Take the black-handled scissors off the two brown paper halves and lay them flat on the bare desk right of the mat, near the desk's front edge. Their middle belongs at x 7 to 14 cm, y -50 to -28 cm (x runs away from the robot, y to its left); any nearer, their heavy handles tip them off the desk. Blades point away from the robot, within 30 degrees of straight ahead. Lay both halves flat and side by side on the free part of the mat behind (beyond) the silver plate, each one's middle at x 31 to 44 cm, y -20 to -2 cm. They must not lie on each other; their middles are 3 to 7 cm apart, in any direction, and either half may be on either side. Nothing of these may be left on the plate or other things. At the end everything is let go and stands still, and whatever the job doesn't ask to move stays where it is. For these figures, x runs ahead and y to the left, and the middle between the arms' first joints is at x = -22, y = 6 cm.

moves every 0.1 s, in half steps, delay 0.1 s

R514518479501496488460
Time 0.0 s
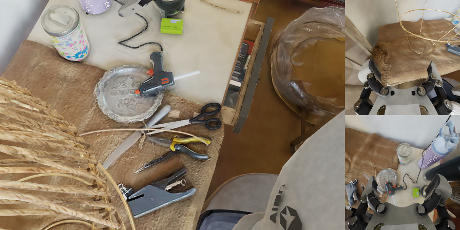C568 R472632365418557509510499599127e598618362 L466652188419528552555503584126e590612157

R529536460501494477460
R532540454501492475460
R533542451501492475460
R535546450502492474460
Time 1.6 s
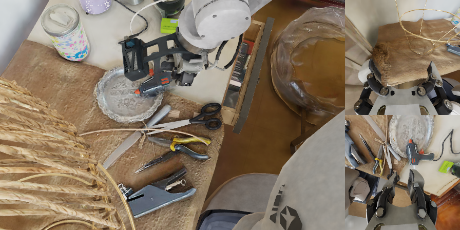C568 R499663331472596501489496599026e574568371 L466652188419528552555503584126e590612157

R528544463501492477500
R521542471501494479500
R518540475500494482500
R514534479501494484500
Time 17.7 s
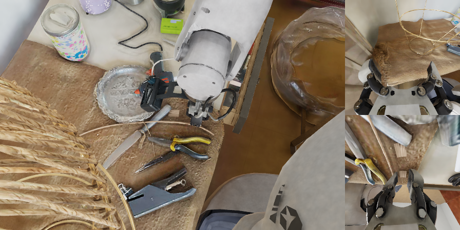C568 R513690322498600502526499596024e544567364 L466652188419528552555503584126e590612157

R503500501500500500485
R504500503500502500490
R503500501500500500495
R502500499500500500495
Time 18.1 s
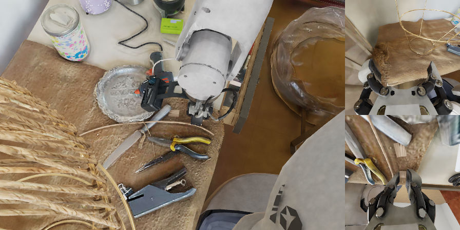C568 R513690322498600501526499596015e545567364 L466652188419528552555503584126e590612157

R502500499500500500495
R500492500500500500505
R500482500
R497458499e513460491
R497442499e521446489
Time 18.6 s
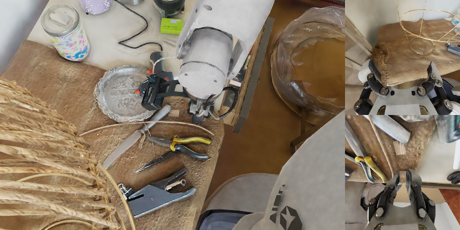C568 R514688322498600502527499596015e546565364 L466652188419528552555503584126e590612157

R494458501
R496484500
hold
hold
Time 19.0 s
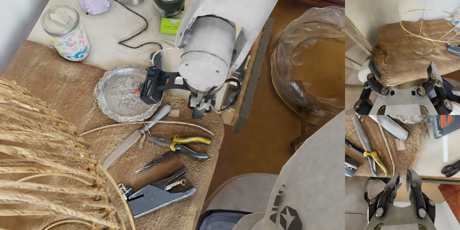C568 R514682322498600502527499596015e548559362 L466652188419528552555503584126e590612157

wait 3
R473486505501492502500
R447470511502484504500
R427462520505480506500
R454476515505488504500
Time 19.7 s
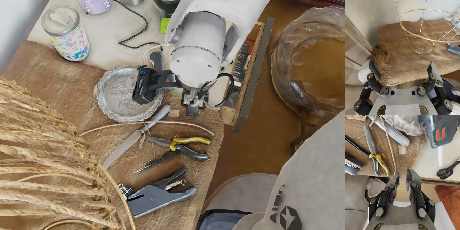C568 R508678323498600502519499598015e546556360 L466652188419528552555503584126e590612157

R451490514503488505500
R438496514502484504500
R422498520505482504500
R447500511502486504500
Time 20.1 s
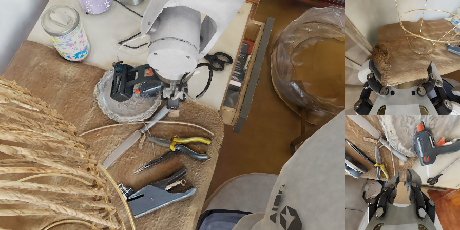C568 R497676326494600503509497600015e542553356 L466652188419528552555503584126e590612157

R449500511502488504500
R438500514504484503500
R423500517505480504500
R447502511502488504500e478514493
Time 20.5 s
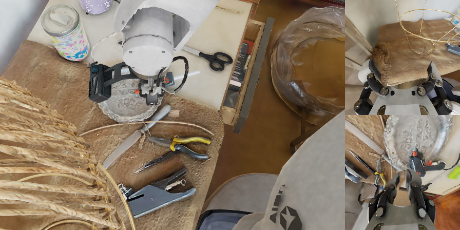C568 R485676329492600504497496600015e536554353 L466652188419528552555503584126e590612157

R449502511502488504500e479518495
R438502512502484504500
R425500516504482503500
R447500511504488503500
